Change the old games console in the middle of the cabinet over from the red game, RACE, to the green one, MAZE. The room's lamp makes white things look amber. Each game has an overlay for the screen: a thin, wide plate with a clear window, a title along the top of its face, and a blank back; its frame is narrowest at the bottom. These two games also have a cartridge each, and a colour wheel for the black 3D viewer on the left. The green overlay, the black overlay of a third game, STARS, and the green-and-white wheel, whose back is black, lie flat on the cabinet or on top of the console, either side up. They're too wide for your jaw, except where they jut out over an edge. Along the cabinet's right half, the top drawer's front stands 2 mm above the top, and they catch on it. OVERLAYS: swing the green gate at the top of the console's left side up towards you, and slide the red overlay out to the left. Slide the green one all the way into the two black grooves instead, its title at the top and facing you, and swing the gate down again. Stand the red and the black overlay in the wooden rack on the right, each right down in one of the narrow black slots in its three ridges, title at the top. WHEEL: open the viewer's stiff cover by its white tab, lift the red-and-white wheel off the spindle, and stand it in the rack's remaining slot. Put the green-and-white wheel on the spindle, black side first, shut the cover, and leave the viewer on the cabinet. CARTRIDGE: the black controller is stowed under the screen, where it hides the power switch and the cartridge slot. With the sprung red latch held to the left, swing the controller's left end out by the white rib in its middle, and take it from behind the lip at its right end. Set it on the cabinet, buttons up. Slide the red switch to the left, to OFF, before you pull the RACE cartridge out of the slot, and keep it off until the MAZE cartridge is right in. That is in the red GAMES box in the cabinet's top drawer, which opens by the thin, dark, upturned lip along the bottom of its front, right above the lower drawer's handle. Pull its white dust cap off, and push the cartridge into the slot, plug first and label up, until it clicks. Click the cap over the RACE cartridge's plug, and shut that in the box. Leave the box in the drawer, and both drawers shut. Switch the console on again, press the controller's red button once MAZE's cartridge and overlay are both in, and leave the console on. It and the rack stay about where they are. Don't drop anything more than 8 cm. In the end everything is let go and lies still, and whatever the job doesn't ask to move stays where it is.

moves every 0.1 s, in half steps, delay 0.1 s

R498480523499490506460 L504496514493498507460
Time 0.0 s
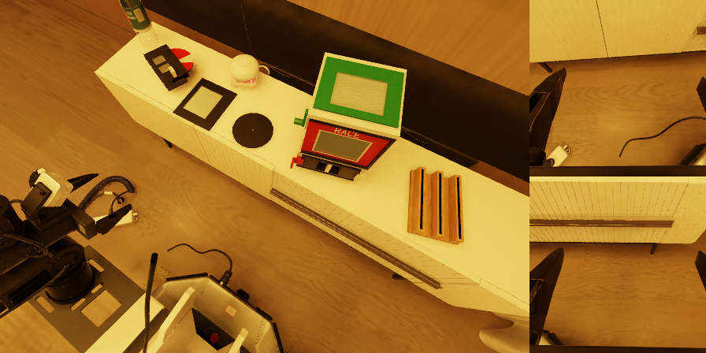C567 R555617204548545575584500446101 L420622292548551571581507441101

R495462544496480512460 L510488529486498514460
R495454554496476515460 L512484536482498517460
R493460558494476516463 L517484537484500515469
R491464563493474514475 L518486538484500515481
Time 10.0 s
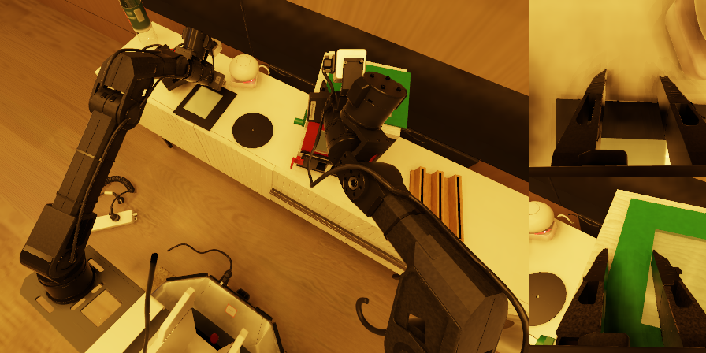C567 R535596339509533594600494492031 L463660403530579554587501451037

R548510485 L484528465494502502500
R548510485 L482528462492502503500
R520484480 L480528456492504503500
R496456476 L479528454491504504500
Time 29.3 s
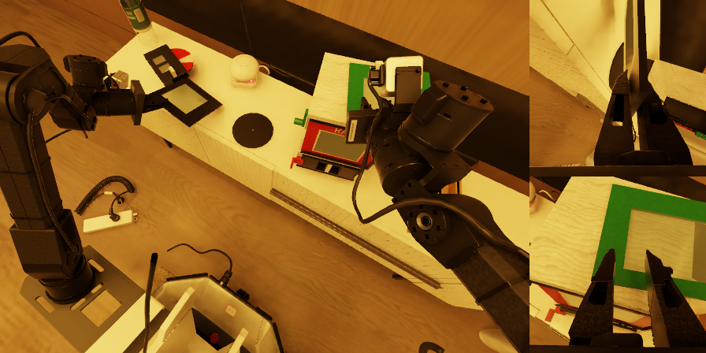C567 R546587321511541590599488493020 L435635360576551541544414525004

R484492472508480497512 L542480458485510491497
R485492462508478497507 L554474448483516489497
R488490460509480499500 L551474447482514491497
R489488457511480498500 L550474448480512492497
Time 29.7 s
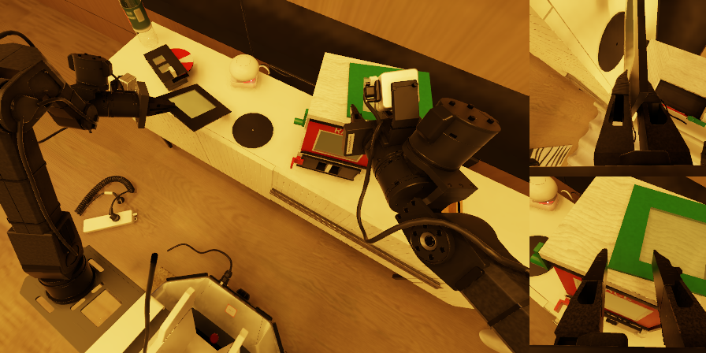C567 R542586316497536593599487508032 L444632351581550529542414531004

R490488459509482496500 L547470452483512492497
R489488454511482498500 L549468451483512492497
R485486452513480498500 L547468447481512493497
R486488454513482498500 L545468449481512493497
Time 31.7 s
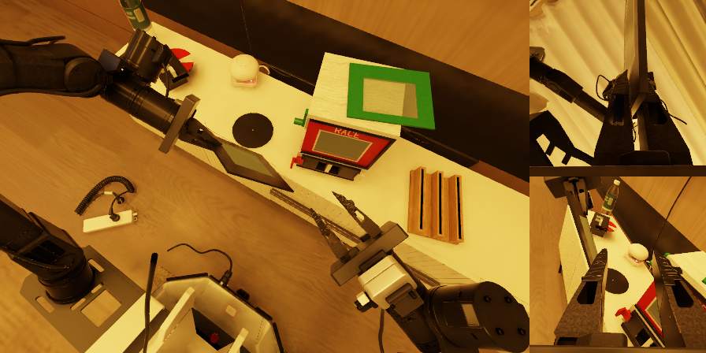C567 R519584273439493579575462555032 L481598303582543463557444561004

R482544491504490492500 L520480472488510503497
R484542494503492493500 L515486476489508502497
R488534496501492494500 L511488481492508503497
R491528497502494496500 L509492485492506503497
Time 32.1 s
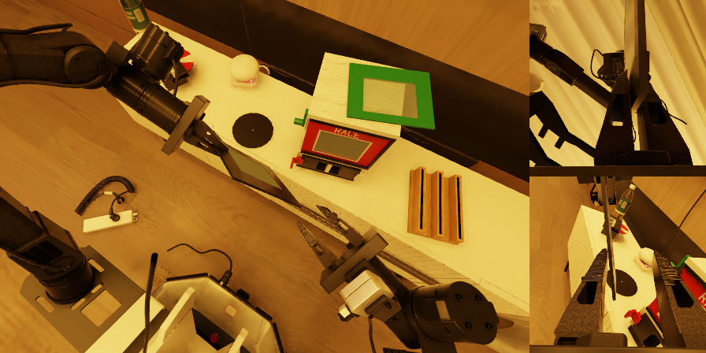C567 R515592271432493573568456558032 L484594298578541454562450561004

R493522497502496496500 L508494487494504502497
R493522497501496497500 L507496488494504502497
R496516498 L506498491495504503497
R499510498 L506496491494504502497
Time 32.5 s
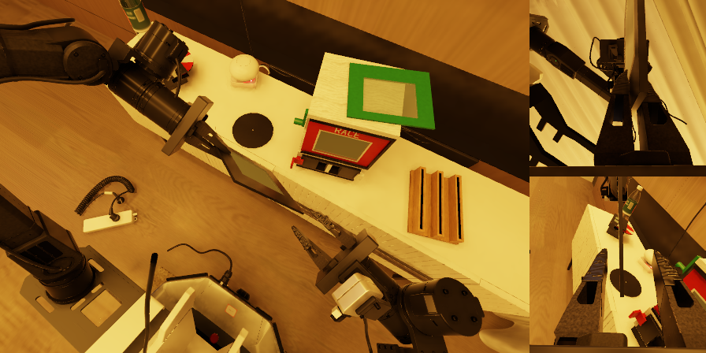C567 R514595270430493571566454559032 L485592296577541451564452560004

R499504498 L507496488494504502497
L507496488494504502497
L504498492
L504502495
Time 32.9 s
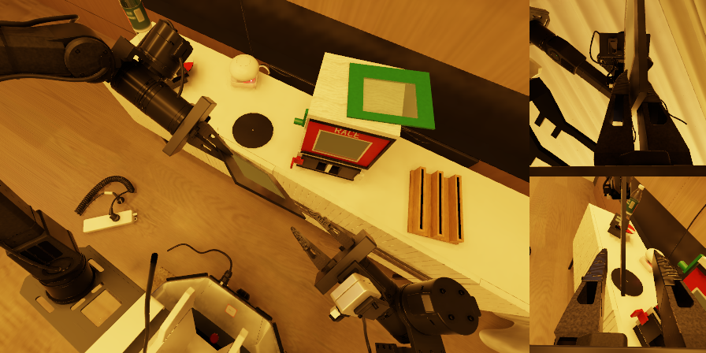C567 R514595270430493571566454560032 L486591295576540449565453560004

L502504496
L501504497
L502504499
L502504499
L501504497
hold
R480502520502498499500 L501504497
R457504540 L501504497
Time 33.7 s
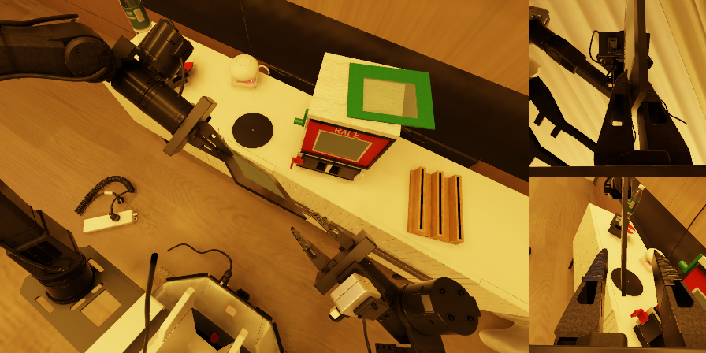C567 R513596271430493571565453559032 L486591294576540449565453560004

R453504541 L501504497
R453502534 L501504497
R457500536
R469498523
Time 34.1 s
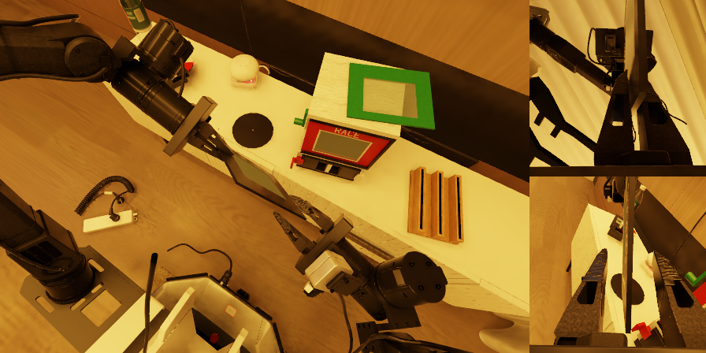C567 R505596278430493571565453559032 L487591294576540449565454560004

R487498509
R497498502503498501468
R499498503503498501468
R499500503500500500483
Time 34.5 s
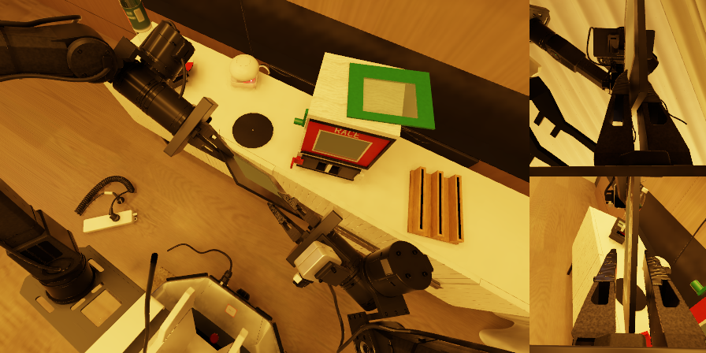C567 R504596279429493570565453560011 L487591294576540448565454560004

hold
hold
hold
hold
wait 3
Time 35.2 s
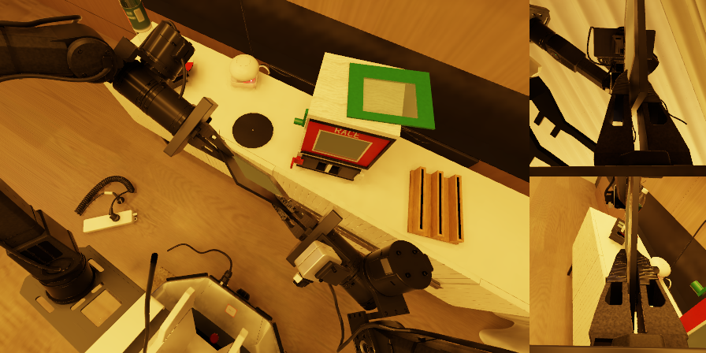C567 R504596279429493570565453560004 L487591294576540448565454560004

L500500500500500500533
L500500500500500500533
R500496500 L501502502501500502523
R501490502 L499502503501500502505
R501490502
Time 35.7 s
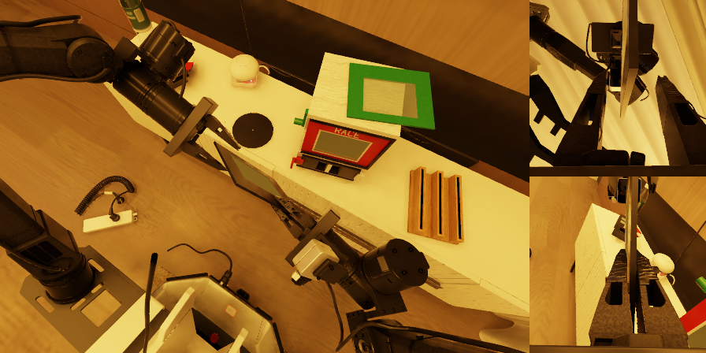C567 R503598280429495570564454561004 L487591294576539448565454560036

R501490502
R502492499
R502492499 L482492517
R502492499 L462482530
R502492499 L454478540
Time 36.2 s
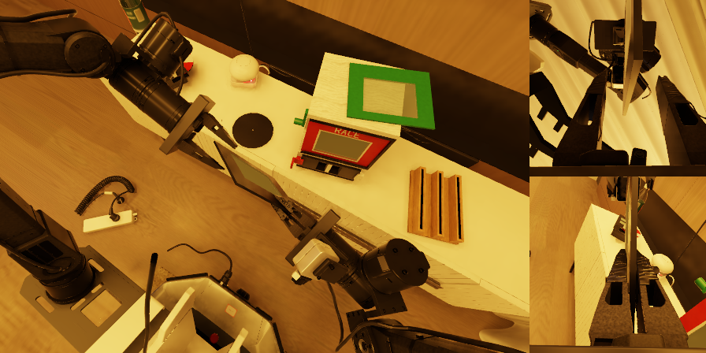C567 R503598280429495571564454561004 L483589296575539447566453559036

R500492500 L454478540
R528480503501508502497 L477486534505496497500
R557468503498516504497 L502494528513498491500
R577460504498522504497 L510498519519504485500
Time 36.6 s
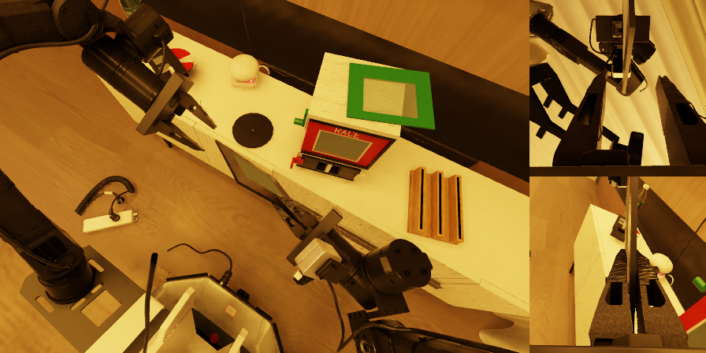C567 R507596280432494573567456559004 L478585302577539449564449557036

R556470501501516502497 L508500512512504490500
R554470502499516503497 L507502514512502492464
R563468504496520505497 L509498518516502487464
R575462505498524504497 L512498521519504485479
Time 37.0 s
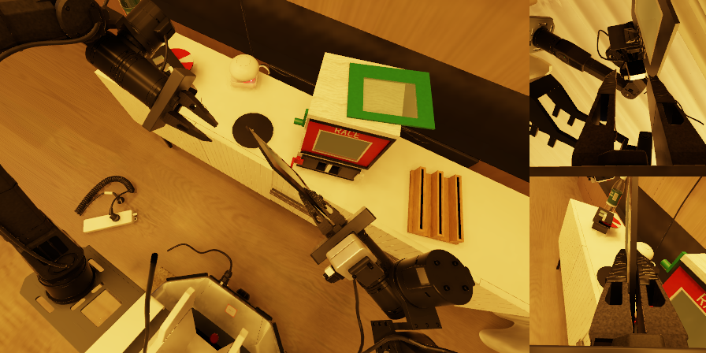C567 R518591281441495581575460553004 L479585304579537451561438550001

R552466502501514502497 L508500512512502492500
R552468499501514502497 L508500512512502492500
R564468499498518504497 L509498513516504487500
R577460500498524504497 L509498518519504485500
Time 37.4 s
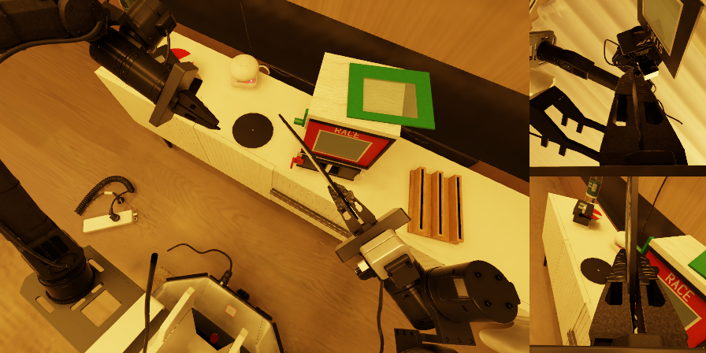C567 R527587281448496586580463547004 L481584306580536452557430542000

R581456499498526501497 L510500519520504487500
R580458498498526501497 L510500519520504487500
R579458496497526502497 L510500519520504487500
R580462498496524501497 L509502518520504487500
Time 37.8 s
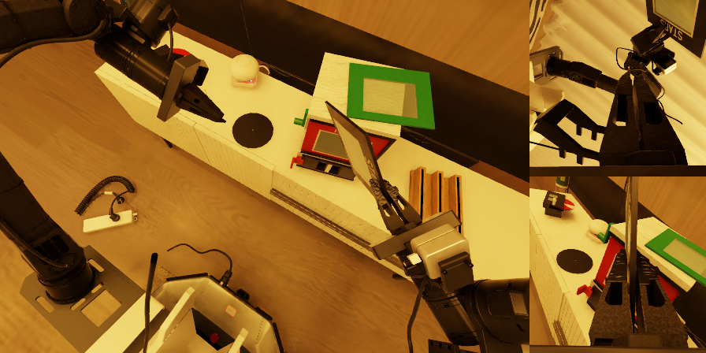C567 R543581281464499593589469534004 L483584310582534454550418528000

R582464496494524502497 L509502518520504487500
R584466497494526502497 L509502518520504487500
R584472500493526500497 L509502518520504487500
R583478503490526499497 L510502515521504488500
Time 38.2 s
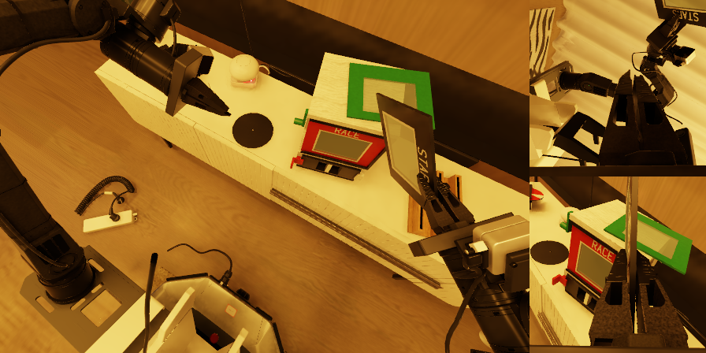C567 R556577281477504597593472523004 L485584312584533456543411515000

R583482505488526501497 L508502516521504488500
R582490508487524502497 L508504516521506488500
R582496511485522503497 L510506515521506488500
R581506514482520502497 L510506515519504490500
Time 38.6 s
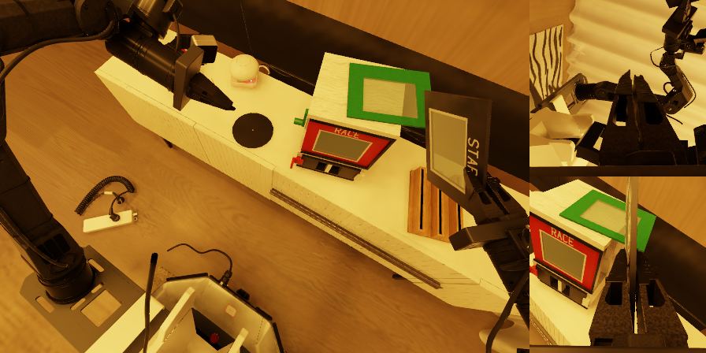C567 R572575283493515599597477510004 L487584315585532458534406498000

R581516514481520503497 L510506515521504488500
R581520514482520505497 L507508514522504490500
R581524514480520506497 L507512514521504491500
R578530513481518508497 L508512512521504491500
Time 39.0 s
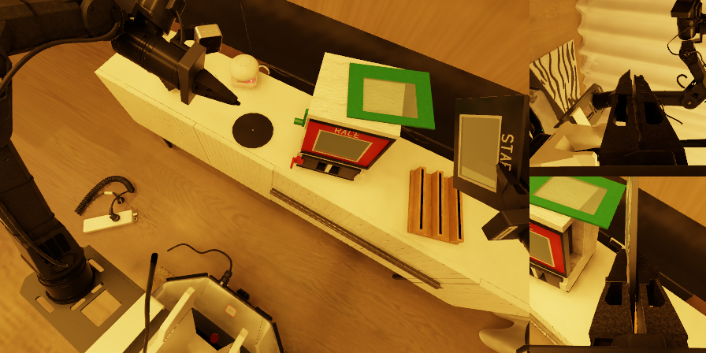C567 R587579285504528596598481501004 L489584318586531460526405482000

R575534512481516508497 L509514511521504491500
R574540511479516509497 L509512511521504491500
R573544509479516509497 L509514511521504491500
R574548506479518509497 L509514511522506493500
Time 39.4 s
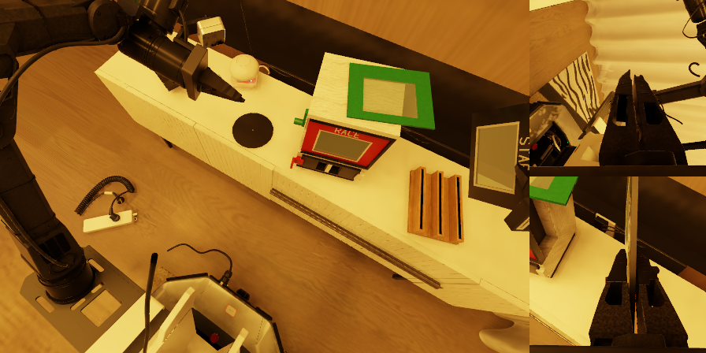C567 R598585287511540591599486495004 L490586320587531462519407468000

R570550504481516510497 L510514508520506494500
R566554502479516512497 L512514511521504491500
R565558500479516512497 L512514511522504490500
R561558498479516512497 L508516509522504493500
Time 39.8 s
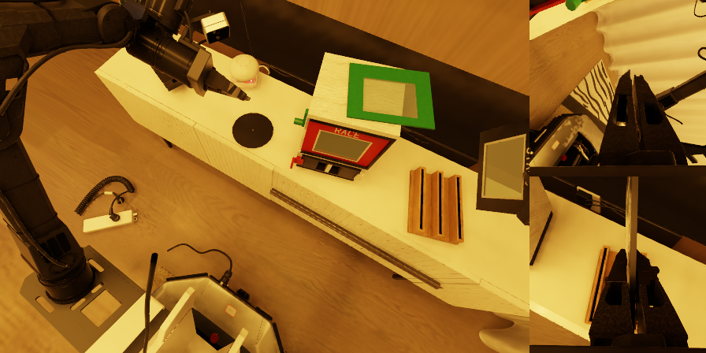C567 R611595287517555582599493485004 L492588323588531464511414451000

R559562495480516513497 L511518509522504493500
R555566492480516513497 L513520508522504493500
R552566492482514512497 L512520507520504494500
R537572495487510509497 L514522510523506492500
